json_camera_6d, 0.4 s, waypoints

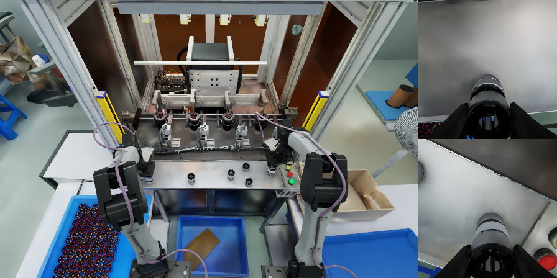R 293 114 954, -7 53 84, 91 -32 28, 34. L -272 151 918, 2 42 91, 100 7 -6, 34. Camera 876, 0 -64 -77
{"right": {"position": [0.293, 0.114, 0.954], "rotation": [-0.416, -0.786, 0.457, 0.906, -0.318, 0.278], "gripper": 0.034}, "left": {"position": [-0.272, 0.151, 0.918], "rotation": [0.087, -0.904, 0.418, 0.996, 0.069, -0.057], "gripper": 0.034}}

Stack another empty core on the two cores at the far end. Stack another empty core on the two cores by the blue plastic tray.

{"right": {"position": [0.293, 0.114, 0.954], "rotation": [-0.416, -0.786, 0.457, 0.906, -0.318, 0.278], "gripper": 0.027}, "left": {"position": [-0.273, 0.149, 0.918], "rotation": [0.087, -0.906, 0.415, 0.996, 0.070, -0.056], "gripper": 0.027}}
